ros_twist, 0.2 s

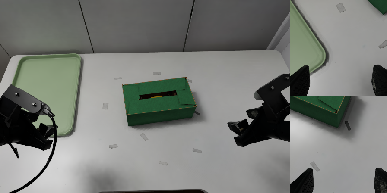R 225 -252 213, 50 29 -81, 51 -86 1, 60. L 227 247 213, 50 -29 -82, -52 -86 -1, 59. Camera -1 -2 698, 53 -1 -85, -2 -100 0

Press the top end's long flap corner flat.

finished: true
